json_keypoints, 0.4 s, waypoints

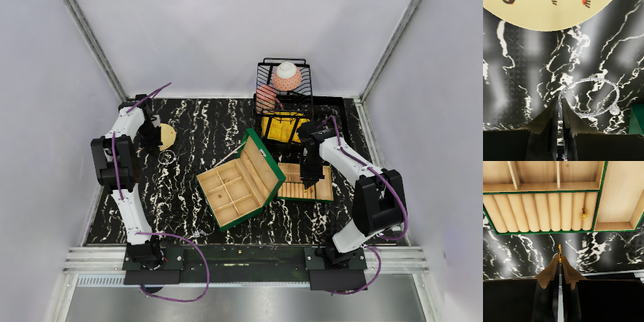R 238 -227 94, 6 -1 -100, -10 -100 1, 3. L 385 342 70, 6 0 -100, 15 -99 1, 3. Camera -167 -3 955, 51 1 -86, 0 -100 -1
{"right": {"points": [231.5, -225.5, 213.6, 239.2, -216.0, 93.7, 237.0, -238.6, 93.9]}, "left": {"points": [377.4, 341.3, 189.8, 386.6, 330.1, 70.1, 383.2, 353.1, 69.9]}}

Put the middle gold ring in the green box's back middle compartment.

{"right": {"points": [117.7, -194.2, 289.1, 147.9, -182.4, 173.1, 148.1, -202.4, 172.9]}, "left": {"points": [379.3, 342.3, 192.6, 388.6, 333.1, 72.9, 384.8, 352.7, 72.8]}}
